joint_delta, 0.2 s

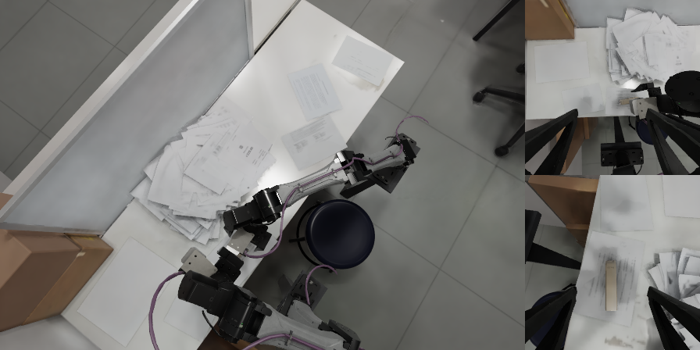R joints 59 151 142 -53 -20 -33, 261 248 103, -7 57 -82, 99 13 0, 90. L joints 12 74 90 -78 7 12, 278 348 321, 49 -3 -87, -3 -100 1, 90. Camera 204 217 1166, 13 -17 -98, -80 -60 0

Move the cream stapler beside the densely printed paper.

R498509508496488498500
